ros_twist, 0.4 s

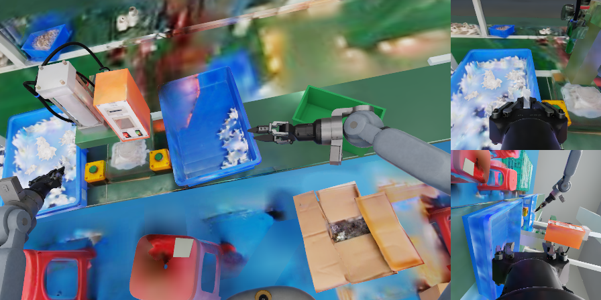R 568 -80 192, 27 94 -20, -11 24 96, 66. L 617 562 122, 77 1 -64, 0 -100 -1, 13. Camera 152 -35 972, 44 5 -90, -15 -98 -13

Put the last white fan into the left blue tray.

right_twist: {linear: {x: 0.000, y: 0.000, z: -0.001}, angular: {x: 0.01, y: 0.00, z: 0.00}}
right_gripper: {position: 0.066}
left_twist: {linear: {x: 0.030, y: 0.113, z: -0.165}, angular: {x: -0.01, y: 0.08, z: 0.31}}
left_gripper: {position: 0.000}
